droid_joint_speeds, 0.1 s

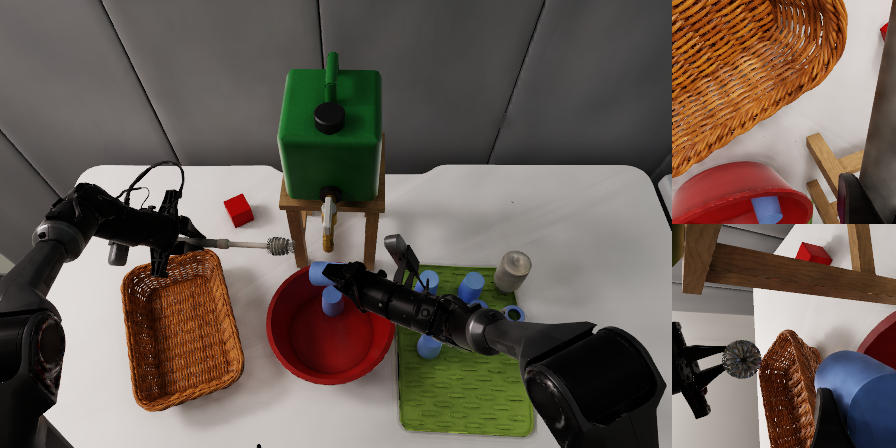R joints 27 110 -46 -45 -42 104, 357 9 158, 50 77 -39, -8 -41 -91, 38. L joints 10 103 -76 -35 56 -54, 411 259 166, 27 -43 -86, 94 -5 32, 14. Camera -6 -23 896, 54 4 -84, 5 -100 -2

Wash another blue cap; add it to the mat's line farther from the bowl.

[-0.10, 0.04, -0.02, -0.12, -0.21, 0.07, 1.00, -0.10, 0.03, -0.02, 0.00, -0.05, -0.09, 1.00]
